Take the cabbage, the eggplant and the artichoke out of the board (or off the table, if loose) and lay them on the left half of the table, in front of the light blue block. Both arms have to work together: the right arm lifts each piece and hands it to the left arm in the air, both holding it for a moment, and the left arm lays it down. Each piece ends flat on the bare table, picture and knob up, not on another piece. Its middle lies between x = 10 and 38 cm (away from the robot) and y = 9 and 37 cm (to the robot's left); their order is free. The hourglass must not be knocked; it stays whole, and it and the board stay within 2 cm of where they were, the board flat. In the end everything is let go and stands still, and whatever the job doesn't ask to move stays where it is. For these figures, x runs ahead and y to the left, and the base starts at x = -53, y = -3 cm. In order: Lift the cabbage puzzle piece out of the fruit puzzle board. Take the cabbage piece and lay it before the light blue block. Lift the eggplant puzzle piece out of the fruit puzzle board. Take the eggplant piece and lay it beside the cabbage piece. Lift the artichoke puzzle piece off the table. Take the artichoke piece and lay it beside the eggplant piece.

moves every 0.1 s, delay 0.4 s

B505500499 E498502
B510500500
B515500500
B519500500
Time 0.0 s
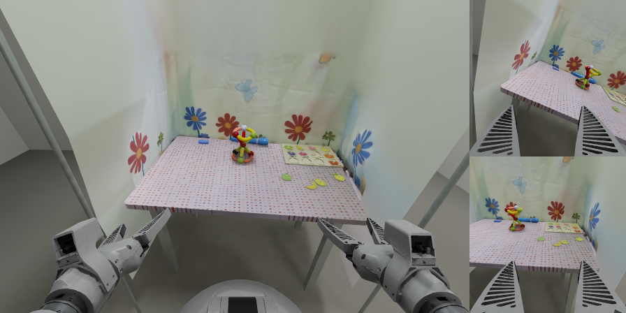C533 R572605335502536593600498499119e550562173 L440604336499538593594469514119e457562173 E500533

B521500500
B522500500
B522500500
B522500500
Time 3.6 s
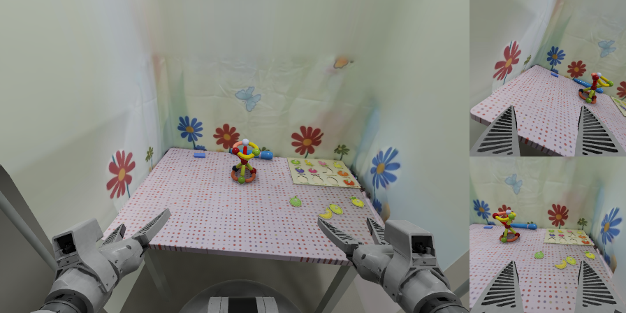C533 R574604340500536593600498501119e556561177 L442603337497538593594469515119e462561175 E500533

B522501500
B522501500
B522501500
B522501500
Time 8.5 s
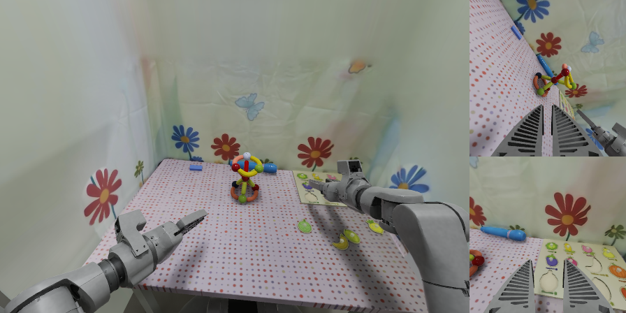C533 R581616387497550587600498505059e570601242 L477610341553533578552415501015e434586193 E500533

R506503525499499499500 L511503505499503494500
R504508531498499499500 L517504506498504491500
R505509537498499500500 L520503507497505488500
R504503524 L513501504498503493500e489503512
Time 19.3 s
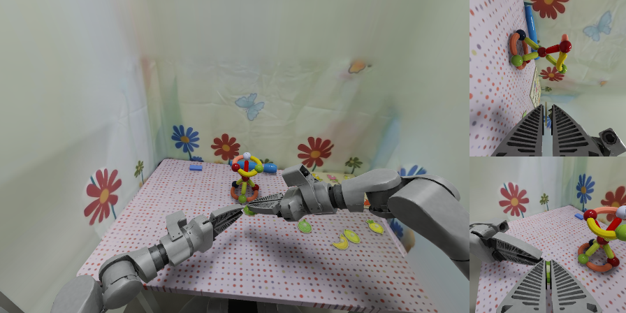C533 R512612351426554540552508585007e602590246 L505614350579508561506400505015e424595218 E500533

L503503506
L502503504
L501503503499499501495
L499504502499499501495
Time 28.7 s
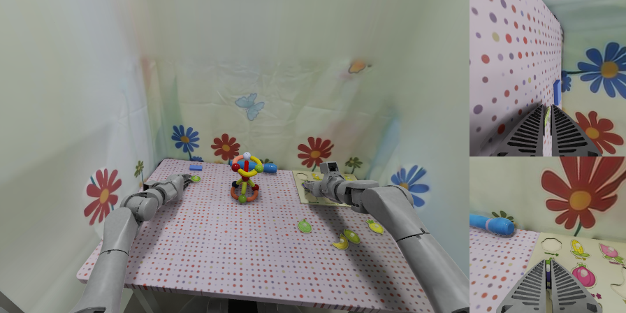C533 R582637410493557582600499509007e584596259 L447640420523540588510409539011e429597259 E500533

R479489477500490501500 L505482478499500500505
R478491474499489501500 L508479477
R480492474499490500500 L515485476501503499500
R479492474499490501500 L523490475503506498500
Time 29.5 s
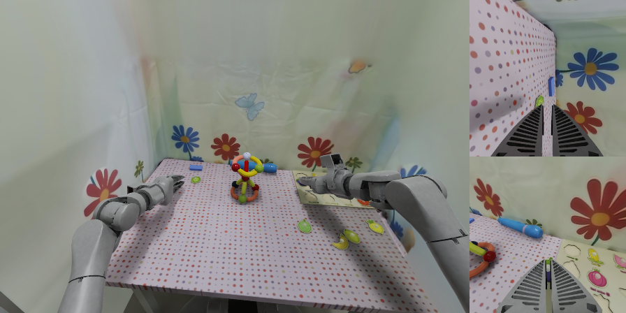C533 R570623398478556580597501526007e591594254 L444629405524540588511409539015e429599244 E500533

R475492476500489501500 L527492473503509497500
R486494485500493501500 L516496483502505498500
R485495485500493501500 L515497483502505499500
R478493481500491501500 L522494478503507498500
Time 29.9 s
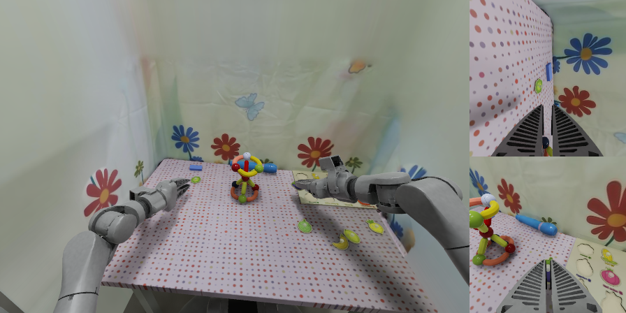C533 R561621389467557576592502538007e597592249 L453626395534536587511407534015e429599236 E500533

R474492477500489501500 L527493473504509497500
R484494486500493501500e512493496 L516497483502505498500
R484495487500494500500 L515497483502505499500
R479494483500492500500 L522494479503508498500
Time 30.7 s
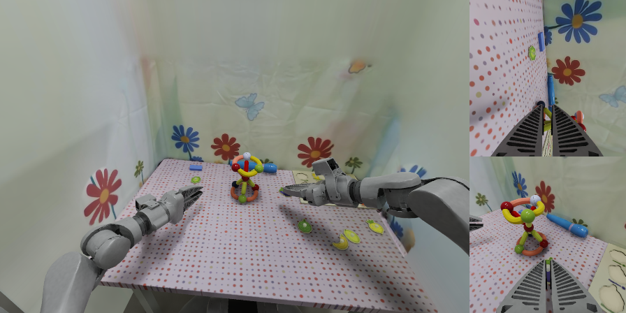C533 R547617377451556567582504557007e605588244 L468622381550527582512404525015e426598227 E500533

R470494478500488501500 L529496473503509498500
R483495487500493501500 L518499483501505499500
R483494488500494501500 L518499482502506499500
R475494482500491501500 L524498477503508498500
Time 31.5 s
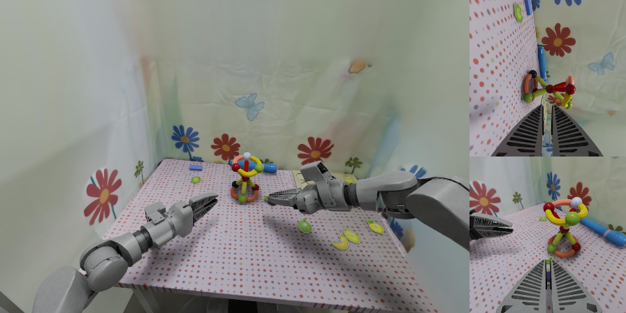C533 R528615362435555552566507575007e609584244 L485616364567516572509401513015e423595220 E500533

R483495489500493501500 L518500483502506499500
R488495493501495500500 L515501486501504500500
R491496495501497500500 L512501489501503500500
R491497494 L510500491
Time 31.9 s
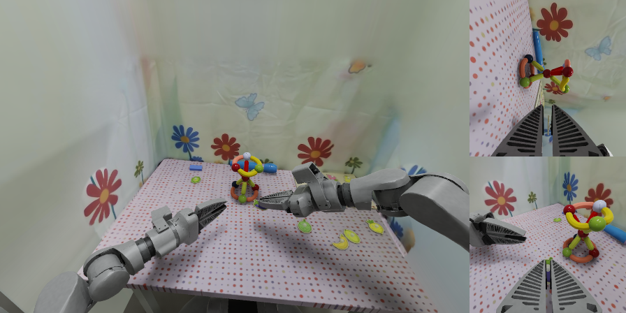C533 R520613357429555545557508582007e610583246 L493615357573512567508401509015e422595219 E500533

R492497495 L508501492
R494498496 L507501493500501500500
R495499496 L506500495e495498498
R495499496 L506500495e495497498
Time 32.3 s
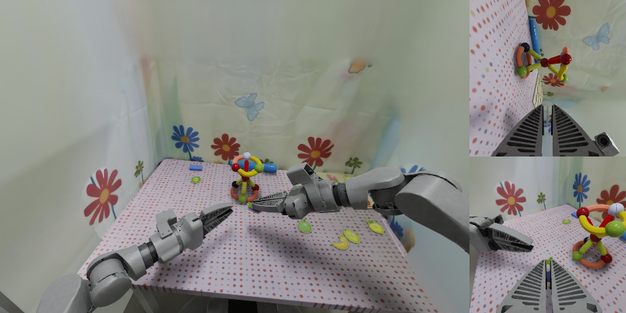C533 R515612353426554541552508585007e611583247 L497615352577510563508400507015e422594218 E500533

R494499496 L505500496
R494499496 L505498496500501499500
R496499497 L504499497
R498499498 L503499498
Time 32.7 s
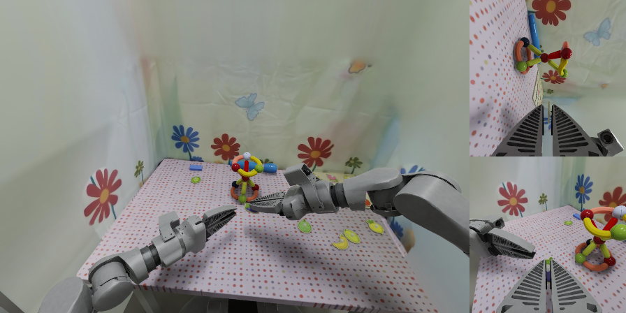C533 R513612352426554541552507585007e610583247 L500615350577510562508401506015e422594217 E500533

R499499498 L503499498
L502500499
L502500499
L502500499
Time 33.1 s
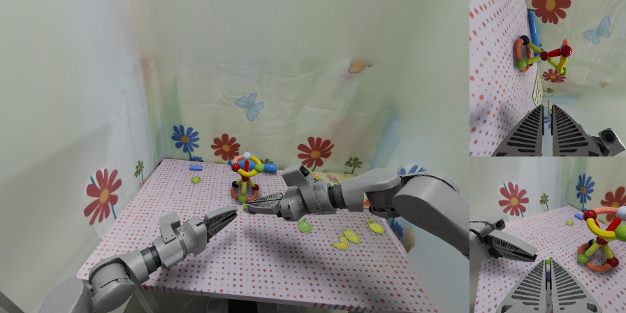C533 R512612351426554541552507585007e609584247 L501615349578510562508400506015e421593216 E500533

L502500499
hold
hold
hold
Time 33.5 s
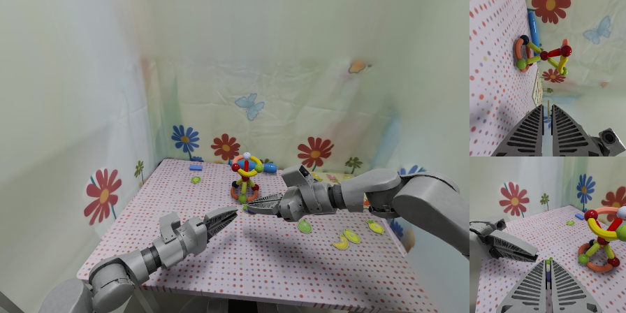C533 R511612351426554540552507585007e609584247 L501615349578510562507400506015e421593216 E500533

L506500503
L509500505
L508501508
L504502508
L503502507
L503502506
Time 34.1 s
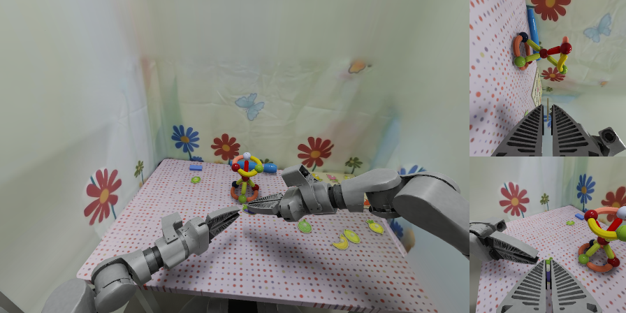C533 R511611351426554540552507585007e609584247 L503615348579509561507400506015e422593216 E500533

L503502506
L503503506
L503503506
L502502506
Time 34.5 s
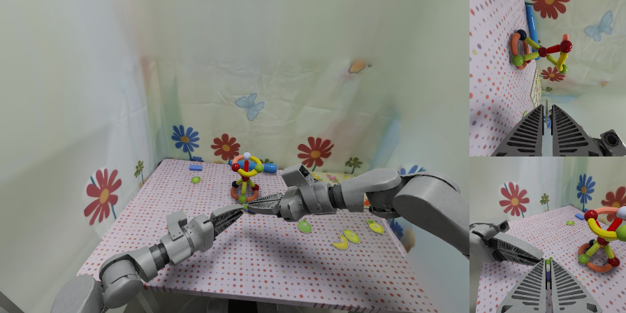C533 R511611351426554540552507585007e609584247 L506614350579509561507400506015e423595218 E500533

L500502505500499501495
L499502503500499501495
L499502502500499501493
L499502502500500501495
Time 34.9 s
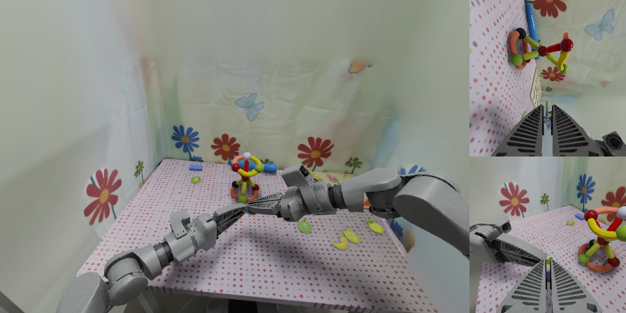C533 R511611351426554540552507585007e609584247 L507615351579509561507400506015e424595219 E500533

L499501501500500500495
hold
hold
hold
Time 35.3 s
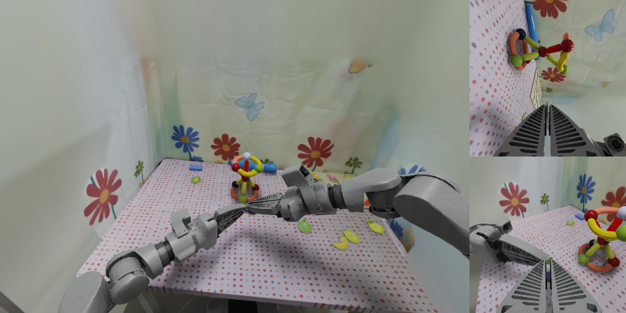C533 R511611351426554540552507585007e609584247 L507615352578509562507400506004e424595220 E500533

L499500501500500500505
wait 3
R500501500500499500514
R500501500500499500512
R500500501500499500508
hold
hold
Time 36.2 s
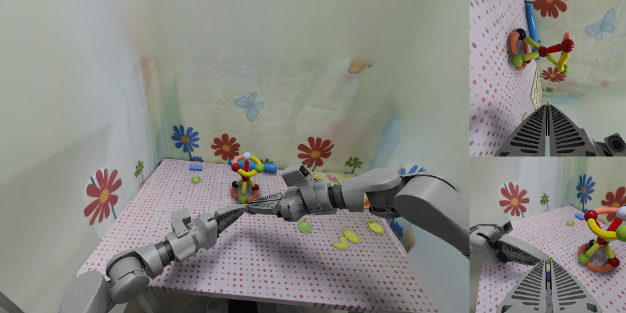C533 R511611351426554540552507585009e609584247 L508615352578509561507400506002e424595220 E500533

hold
R508496497500501500540 L492501506
R517492493500503500540 L484502513500499500500
R523496489499508499526 L478502518498495501500
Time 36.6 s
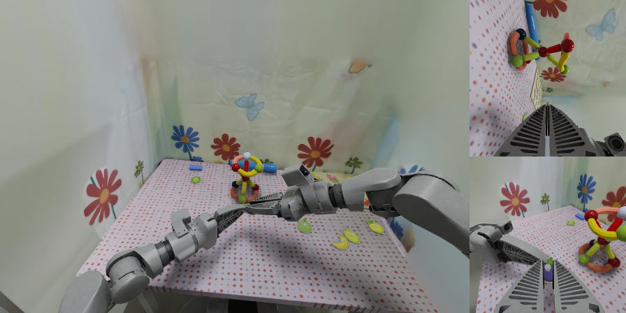C533 R511611351426554540551508586017e610584247 L507615352578509561507400506002e424595220 E500533

R527503488499513499507 L475501521497492502500
R521505489498511499500 L479501518497492502500
R518508489498510500500 L478501518497492502500
R522507494499512499500 L474502521496491502500
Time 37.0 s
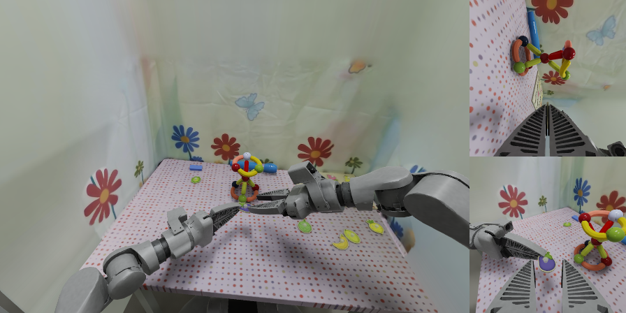C533 R517608351428553544555506584055e611583244 L503616356577510563508401507002e423595222 E500533

R523510493499512499500 L473502522496491502500
R523510493499512499500 L474500523497491502500
R525511494499513499500 L473501523497491502500
R524511495499513500500 L474501523496491502500
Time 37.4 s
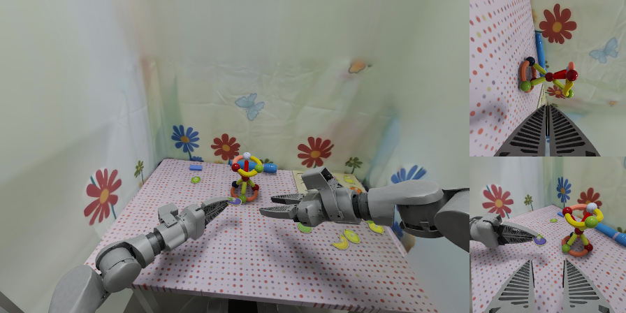C533 R526609349437555555568505573059e608585232 L493618364569517571510401513002e424596222 E500533

R524512495499513500500e489499470 L474501523496491502500
R524512496500513499500e490497471 L473500524497490502500
R522511495500512499500 L473501523497490502500
R523511496500512499500 L472504523496491503500
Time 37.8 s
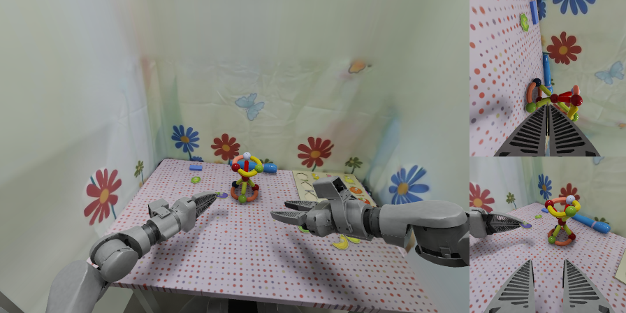C533 R536612347448555565579504561059e603587220 L481620373558523578512403521002e426597223 E500533

R523512496500513499500 L471505524496490503500
R521513496499512499500 L472505523497490503500
R521513497499512500500 L473506523497491503500
R522514498500513499500 L473507523496491503500
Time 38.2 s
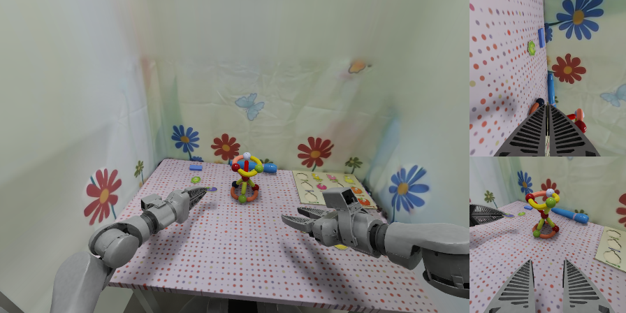C533 R546616346461556573589502546059e598586210 L471621382547530583511405528002e429598226 E500533

R521514498500513499500 L474506523496491503500
R517515502500512500500 L479509519497493502500
R513515506500510500500 L486512515498495501500
R511514507500509500500 L489513511499497501500
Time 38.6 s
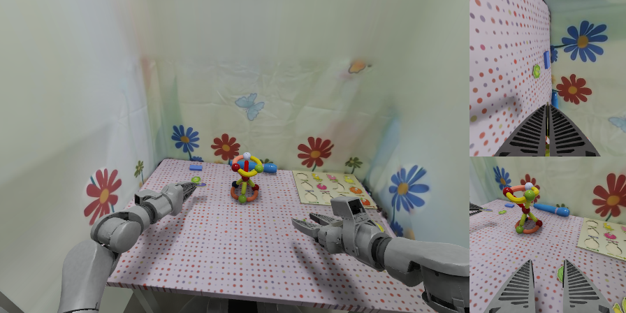C533 R555621346475557578595501530059e591587202 L459624391534536587511407534002e431599232 E500533

R509509507501507499500 L493510509499498501500
R507506505500505499500 L494507506
R504506506 L496507504
R502506506 L498508502
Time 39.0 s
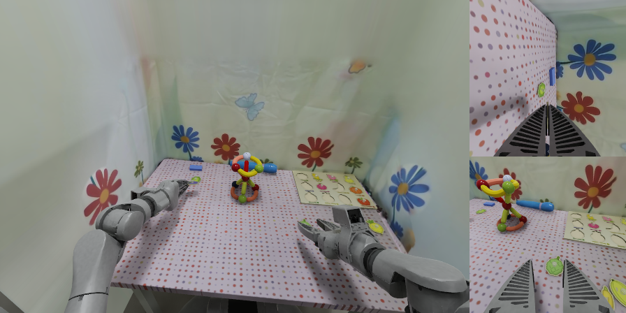C533 R561627347488557581599500515059e584588198 L450628398525540588510408539002e432600237 E500533

R502506505 L499507501
R502504505 L499506501
R501504505 L499506501
R500504505 L500506501
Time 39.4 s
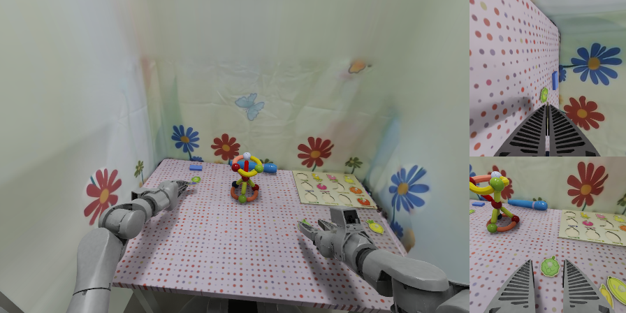C533 R563630349493557582600499510059e581589199 L448631400524541588509409540002e432600239 E500533

R500504505 L500506501
R500502504 L500504500
L501502500
hold
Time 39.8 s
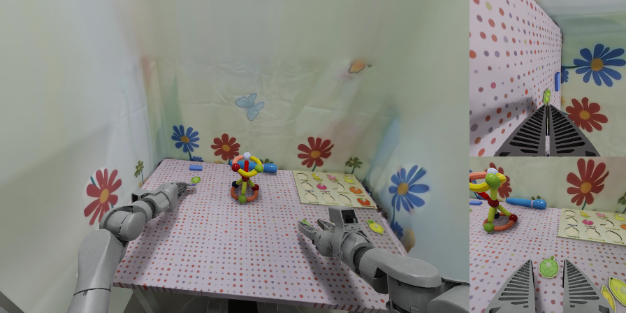C533 R563632351493557582600499509059e581590201 L448633400523541588509409540002e432600239 E500533

hold
hold
hold
R500506504501500501495 L501505500
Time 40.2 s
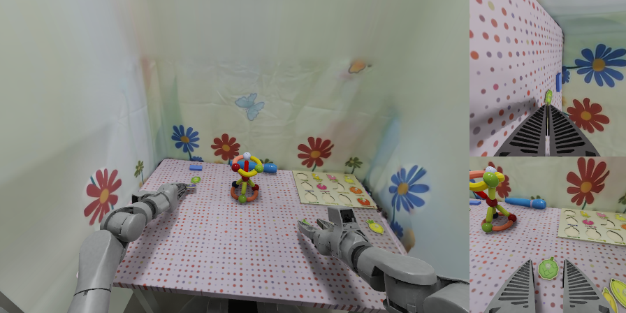C533 R564633352493557582600499509059e581591202 L447635401523541588509409540002e431600240 E500533

R500510507501500501495 L501508500
R501511507500501500490 L502509500
R500507506500501500490 L502507500
R501505505500501500490 L502506500
R502505504500500500490 L502505500
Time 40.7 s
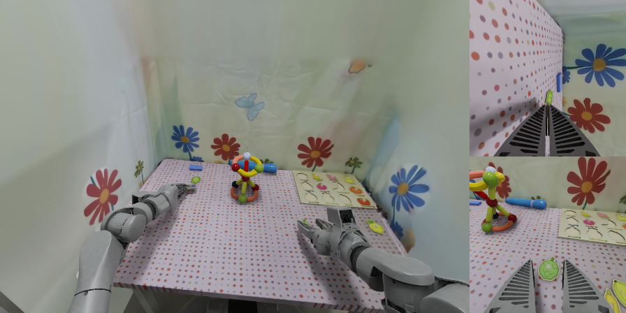C533 R563634353493556582600500509055e581591202 L447636401523541588510409540002e431600240 E500533

R502504504500500499490 L502504500
R501504504500500499490 L502504500
R501504504500500500494 L502504500
R502504504 L502504500
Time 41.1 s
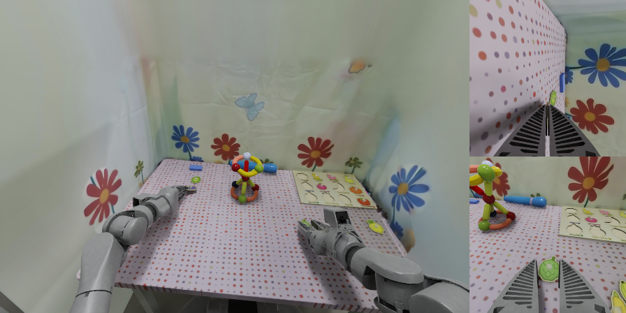C533 R563637355493557582600500509039e581592203 L447638401523541588510409540002e431600240 E500533

R500503503 L501503500
R500502501500500500495 L501501500500500500514
R500500500500500500495 L501501500500500500510
R500500500500501500490 L501501500500500501505
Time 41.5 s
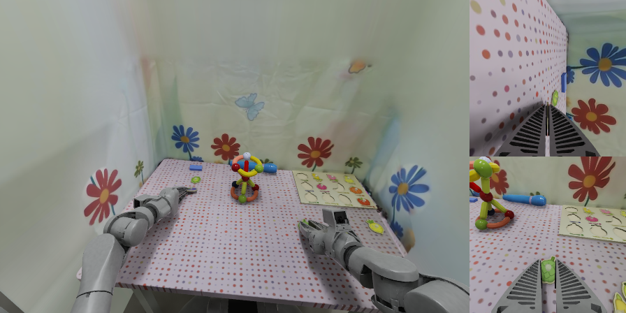C533 R563639356493557582600499509026e581592205 L447640401523541588510409540002e431600240 E500533

R500500500500501500490 L501501499
R501500500500500500492 L501500500
R501500500500500500495
R501500500500500500495
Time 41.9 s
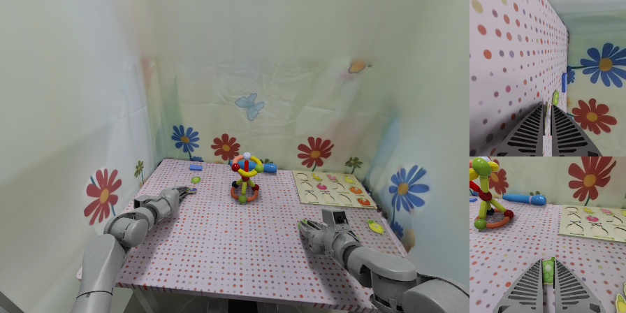C533 R563640356493557582600499509019e581592205 L448640401523541588510409540012e431600240 E500533

R501500500500500500495
R501500500500500500495
R501500500500500500495
R500500500500500500505
